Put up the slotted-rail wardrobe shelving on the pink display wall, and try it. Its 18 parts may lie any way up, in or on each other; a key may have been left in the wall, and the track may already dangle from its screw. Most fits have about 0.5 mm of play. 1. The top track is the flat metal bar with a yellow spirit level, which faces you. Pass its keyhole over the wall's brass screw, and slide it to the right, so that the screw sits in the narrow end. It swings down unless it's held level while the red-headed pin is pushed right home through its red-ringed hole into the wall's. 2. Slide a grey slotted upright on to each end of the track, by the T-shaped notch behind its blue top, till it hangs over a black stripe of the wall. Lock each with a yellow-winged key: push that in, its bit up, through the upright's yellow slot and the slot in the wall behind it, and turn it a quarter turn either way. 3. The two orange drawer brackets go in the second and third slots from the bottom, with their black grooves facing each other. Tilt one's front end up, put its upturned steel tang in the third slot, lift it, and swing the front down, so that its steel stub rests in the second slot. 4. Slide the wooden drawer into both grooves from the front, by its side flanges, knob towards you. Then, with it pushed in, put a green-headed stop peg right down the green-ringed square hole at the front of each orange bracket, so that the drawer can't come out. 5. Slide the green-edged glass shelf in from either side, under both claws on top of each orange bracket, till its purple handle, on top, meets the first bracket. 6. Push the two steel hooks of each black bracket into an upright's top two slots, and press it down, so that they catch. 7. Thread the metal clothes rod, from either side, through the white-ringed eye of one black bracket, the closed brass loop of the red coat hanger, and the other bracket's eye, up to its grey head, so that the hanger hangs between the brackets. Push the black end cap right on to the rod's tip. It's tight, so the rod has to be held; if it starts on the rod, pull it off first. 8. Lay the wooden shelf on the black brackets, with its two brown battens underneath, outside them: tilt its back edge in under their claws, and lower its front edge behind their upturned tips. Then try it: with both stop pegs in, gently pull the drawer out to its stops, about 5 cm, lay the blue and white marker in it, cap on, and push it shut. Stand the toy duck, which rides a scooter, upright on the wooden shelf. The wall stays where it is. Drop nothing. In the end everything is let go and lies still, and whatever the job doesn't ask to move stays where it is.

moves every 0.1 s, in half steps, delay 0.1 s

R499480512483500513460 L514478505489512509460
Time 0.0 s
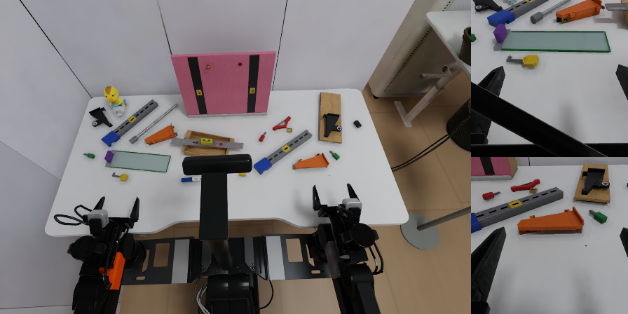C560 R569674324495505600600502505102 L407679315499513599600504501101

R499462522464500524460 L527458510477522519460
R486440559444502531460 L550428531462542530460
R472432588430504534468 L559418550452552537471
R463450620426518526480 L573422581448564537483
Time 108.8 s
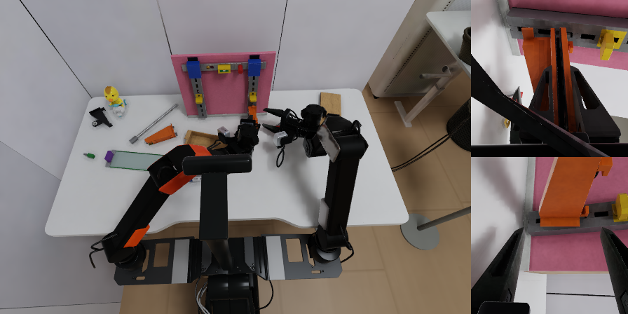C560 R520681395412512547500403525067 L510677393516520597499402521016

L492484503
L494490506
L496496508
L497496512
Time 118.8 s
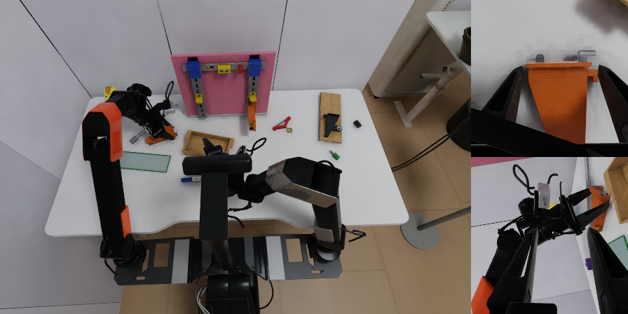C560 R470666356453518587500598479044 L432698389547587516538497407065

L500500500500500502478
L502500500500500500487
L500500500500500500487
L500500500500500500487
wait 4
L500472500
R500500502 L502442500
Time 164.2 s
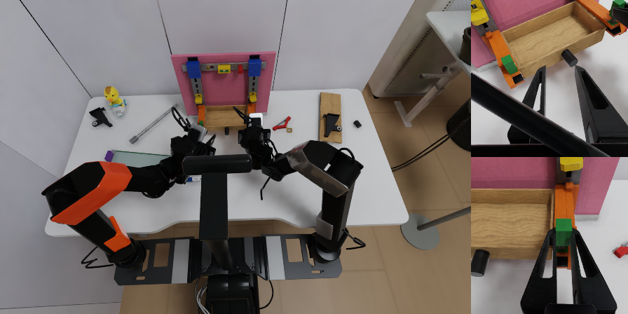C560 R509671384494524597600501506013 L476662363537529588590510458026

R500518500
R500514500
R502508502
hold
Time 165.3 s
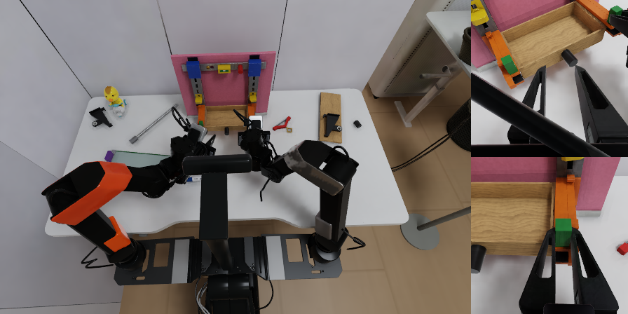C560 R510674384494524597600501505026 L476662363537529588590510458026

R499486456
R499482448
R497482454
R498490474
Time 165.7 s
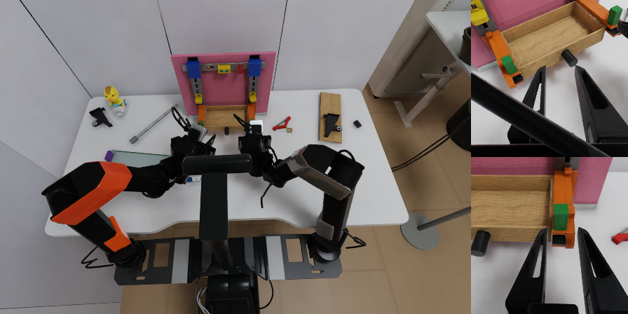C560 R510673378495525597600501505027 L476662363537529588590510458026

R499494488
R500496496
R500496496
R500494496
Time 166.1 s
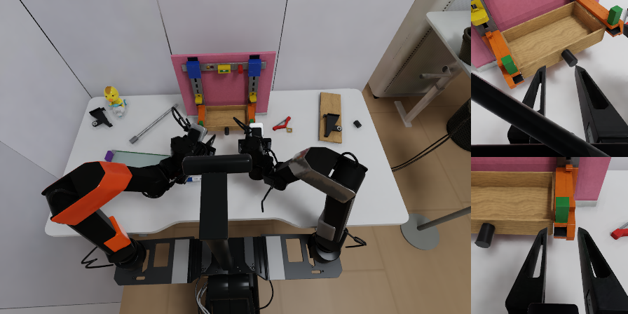C560 R510672375494525597600500506027 L476662363537529588590510458026

R500494498
R498496498
hold
hold
hold
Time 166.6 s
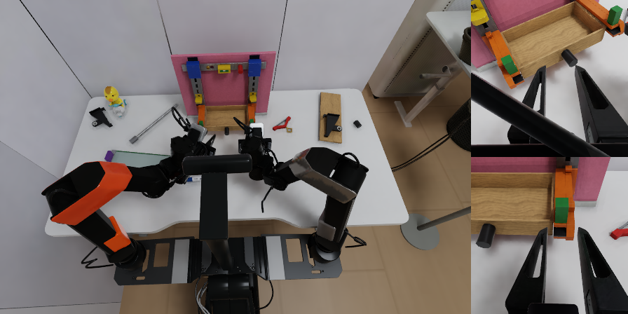C560 R510672375494525597600501506027 L476662363537529588590510458026

hold
L473506518498498506509
L444512535495496512509
L394516554493490518506
L366516560491486519500
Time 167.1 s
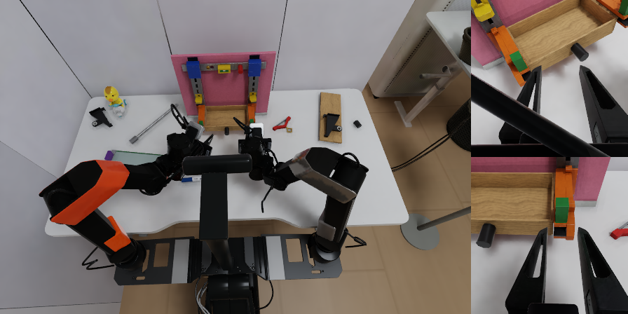C560 R510672375494525597600501506027 L471665366537534587589515456035

L340516554489482519500
L333514544487482517500
L326514525485482513500
L325512511485480511500
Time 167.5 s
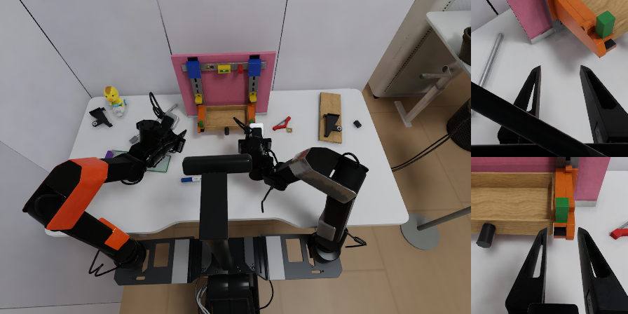C560 R510672375494525597600501506027 L445670375528546584588523458036

L324512491486478507500
L327514477484478505500
L332518462484474501500
L335522452484470495500
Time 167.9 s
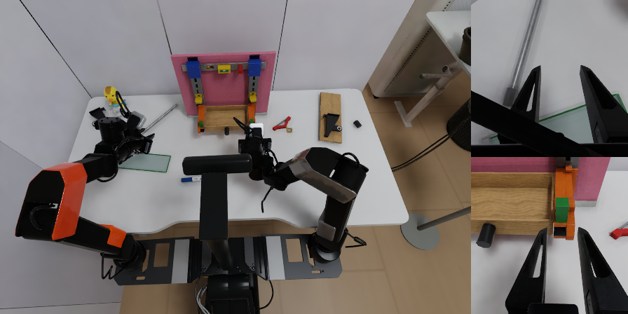C560 R510672375494525597600501506027 L413675371517559579590522463036

L343538442483468489500
L349552439479464485500
L371560442481464481500
L391564449483466481500
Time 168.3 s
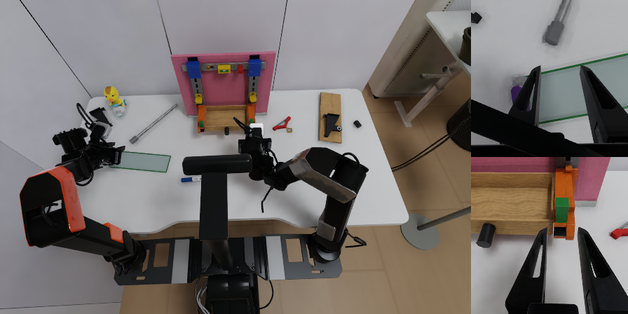C560 R510672375494525597600501506027 L391681362511565575596512475036

L422554459485474485500
L444540470489480487500
L471522484495490492500
L484510493498494496500
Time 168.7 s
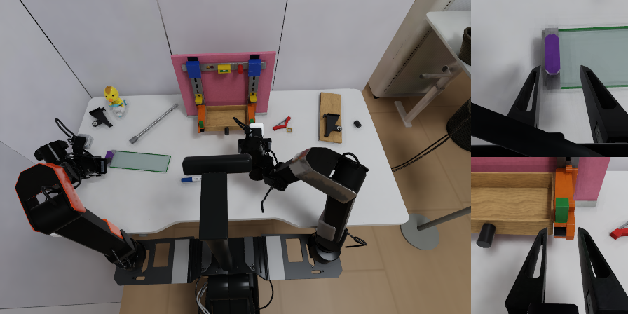C560 R510672375494525597600501506027 L378689356507570571599502489036

L494504498
hold
hold
hold
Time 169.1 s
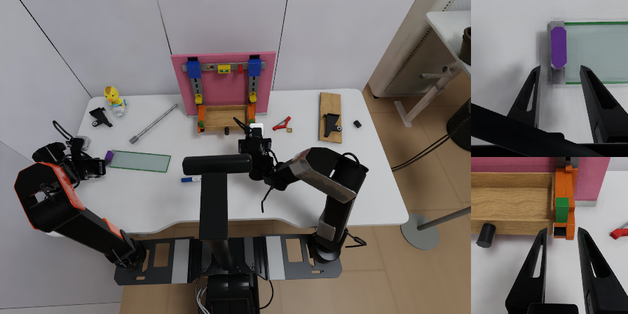C560 R510672375494525597600501506027 L377690355507571570600500490036

L501514518
L502528534502500502500
L506540538
L510542533
L507530518496502498493
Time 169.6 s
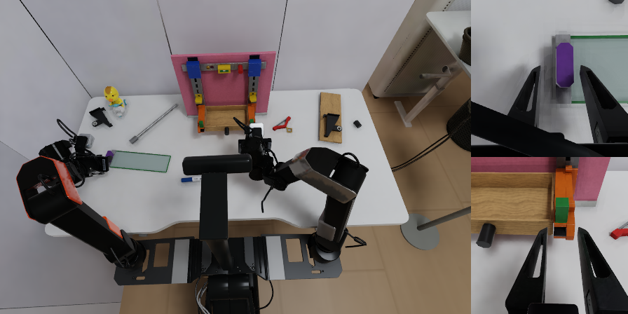C560 R510672375494525597600501506027 L377695361506569572600502491036

L505516508498502498493
L502508502498500500489
L502502502500500502492
L502502502500500500479
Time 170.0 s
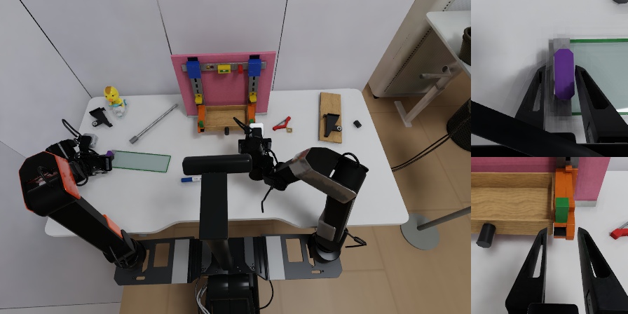C560 R510672375494525597600501506027 L377697362507570571599501490025

L500500500500500500482
L500500500500498500492
L500500500500498500491
L500500500500500500491
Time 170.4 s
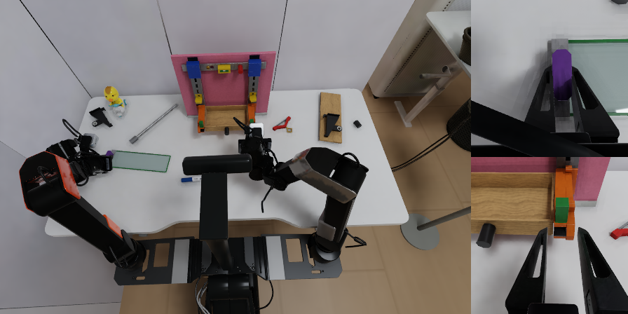C560 R510672375494525597600501506027 L377697362507570571600501490015

hold
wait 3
R511500485497490520500 L500470502
R522502469494478538500 L500442502
R536496470489466555500 L502422528
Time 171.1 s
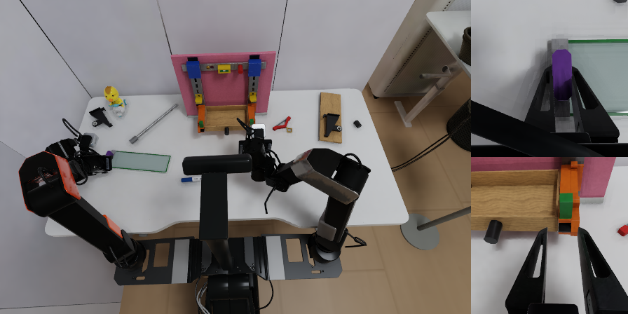C560 R509672373486526596599510511027 L378696362507572569600499490015

R543496479486460565500 L502412558506502504490
R548488503489466555500 L522422600504506504490
R545486523492474540500 L540436629504510502490
R536486528496484526500 L567448642504514500490
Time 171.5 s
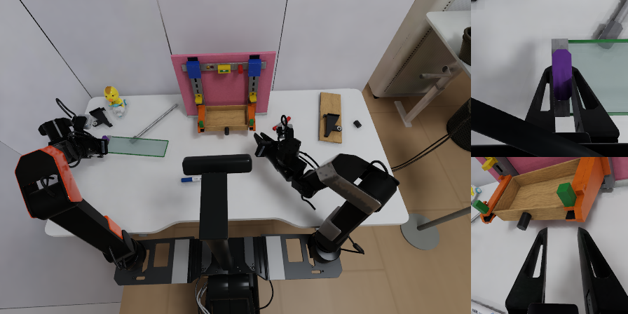C560 R515671370451522584580549534027 L378682373505572570600502491015

R531488520499490518500 L582458637502512500490
R517494509500496508500 L591468616502512500490
R508500504 L590472596504510498490
L577486559502508498490
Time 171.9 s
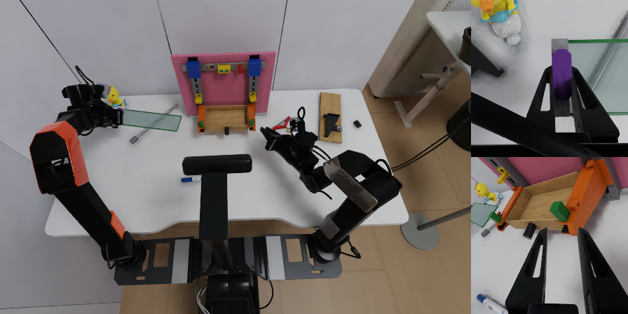C560 R519668373443517580572557539027 L391674396508571570599503487015

L564492534502506498490
L543494513
L530490508
L518490505
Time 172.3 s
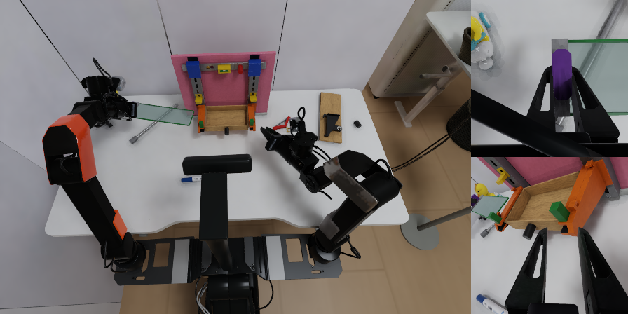C560 R519668373443517581572557539027 L401674401510571569599502484015

L514490505
L508490504
L504490504
L502490504
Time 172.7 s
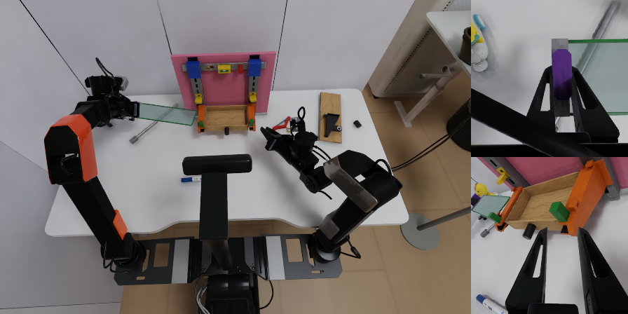C560 R519668373443517581572557539027 L403674402510571569599502483015

L502490504
L502490504
L502490502
L502492502
L502494500
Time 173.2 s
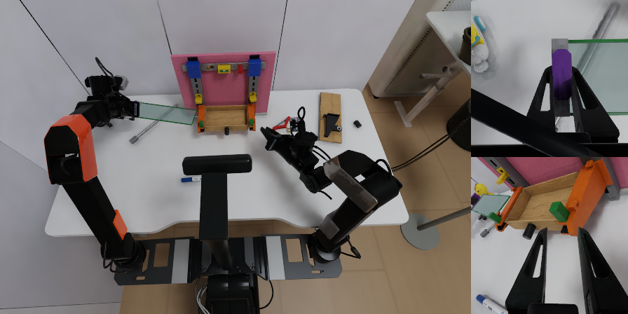C560 R519668373443517581572557539027 L403673402510571570599502484015

L500496500
hold
hold
hold
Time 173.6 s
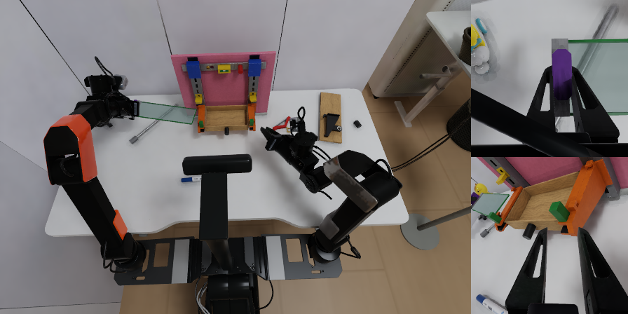C560 R519668373443517581572557539027 L403672402510570570599502484015

L504498498
L508496497500500498490
L512496497
L516498499
L516502501
L510508501
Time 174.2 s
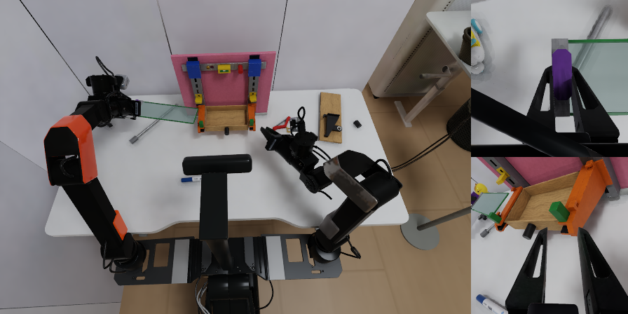C560 R519668373443517581572557539027 L405672402511570571599501484015

L504514500
L500518500
L498514502
L498508504
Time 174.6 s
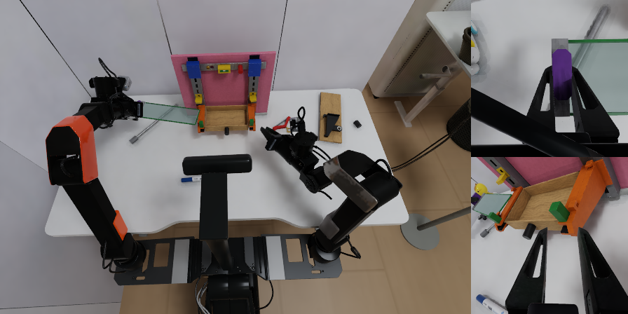C560 R519668373443517581572557539027 L406673402512569571599500483015

L498508506
L497508510498496502490
L497508514498494502490
L499508510
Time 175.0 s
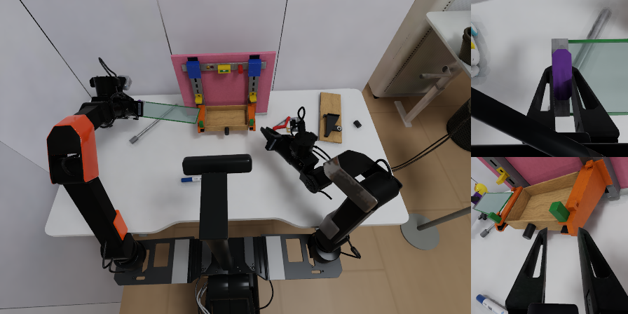C560 R519668373443517581572557539027 L406673403511569571599500485015

L500508504
L498508502
L498506502
L498506502
L498504502
L498504502
L500500500500500500490
hold
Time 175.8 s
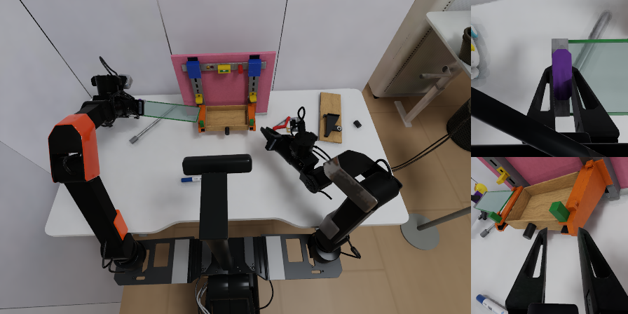C560 R519668373443517581572557539027 L406673404511569571599500485015

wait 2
L500500494500496500490
L499500488500494500490
L499498486500492500490
L499500484500492502490
L499500484500492502490
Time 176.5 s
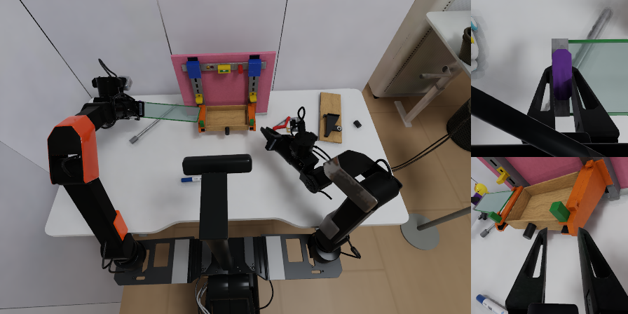C560 R519668373443517581572557539027 L406673402508570571599500489015

L499498486502492502490
L505498490502494502490
L510498493
L514500493500496500490
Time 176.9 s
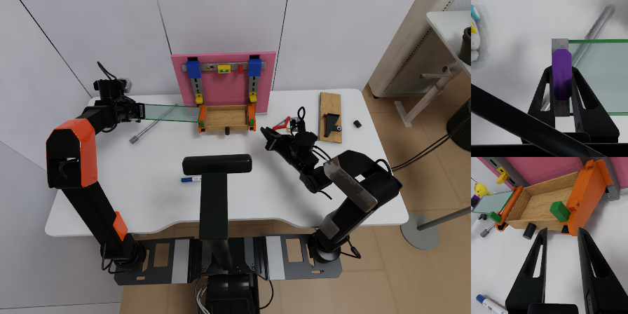C560 R519668373443517581572557539027 L407673400504570572600500493015

L515500491500496500490
L511498487500496500490
L509498485500494500490
L509496485500494500490
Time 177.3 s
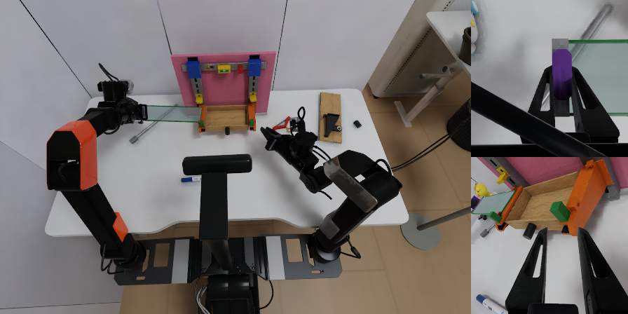C560 R519668373443517581572557539027 L408673398502570572600500497015

L511496487
L513496487502496500490
L511498487502496500490
L511496487502494500490
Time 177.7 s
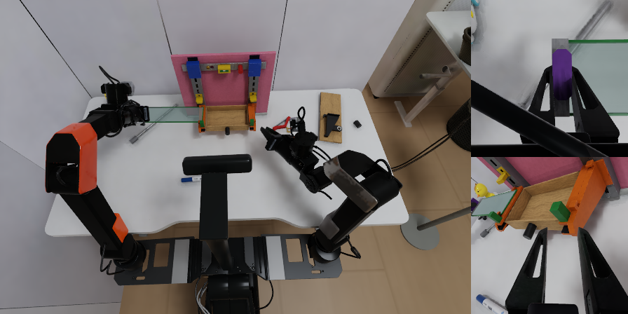C560 R519668373443517581572557539027 L410673395499570572600500502015

L513496487
L511496491
L506496494
L502498496
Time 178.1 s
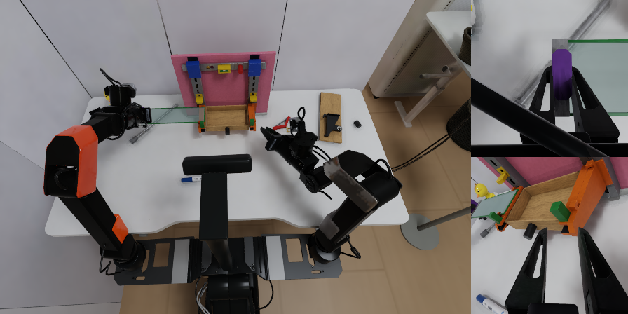C560 R519668373443517581572557539027 L411673394497569572600500504015

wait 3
L506502498500500500490
L512504499500500498490
L516504499
L516506499500500496490
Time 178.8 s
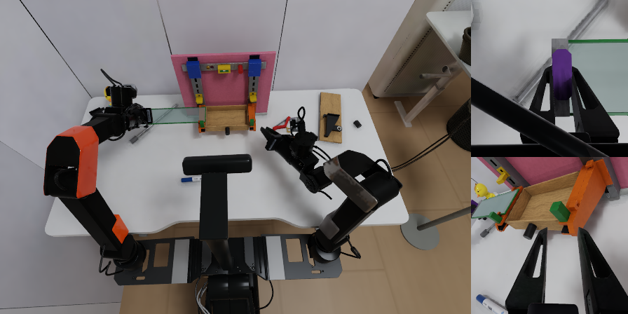C560 R519668373443517581572557539027 L412673393497569572600500505015

L534506500
L552502501
L566500504
L570498506
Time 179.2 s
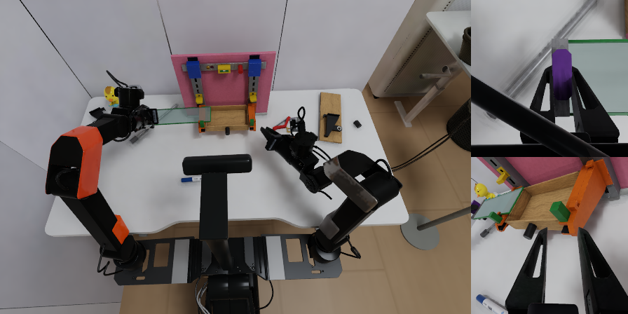C560 R519668373443517581572557539027 L418674393496569572600499506015

L570498506500506498490
L570500506500506498490
L570500504
L570500504
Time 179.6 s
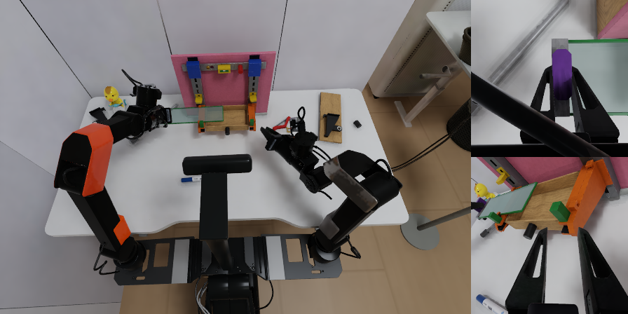C560 R519668373443517581572557539027 L429674394497569572600499505015

L572498504
L572500504500506500490
L572500504500506500490
L570500504
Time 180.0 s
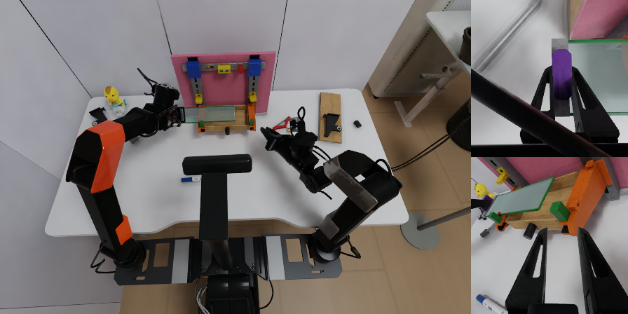C560 R519668373443517581572557539027 L441673395498569572600499504015

L558500502
L546500501
L534500500
L532500500
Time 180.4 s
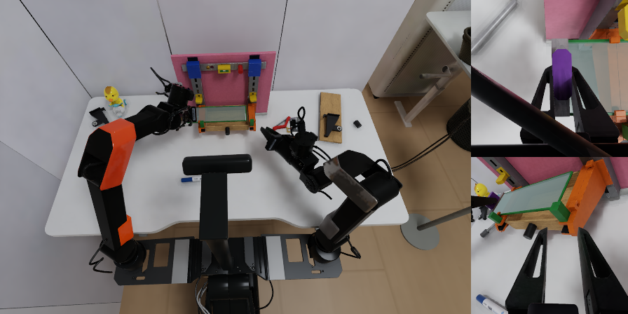C560 R519668373443517581572557539027 L450673395498569572600499504015

L522500499
L512500499
L506500498
L504500500
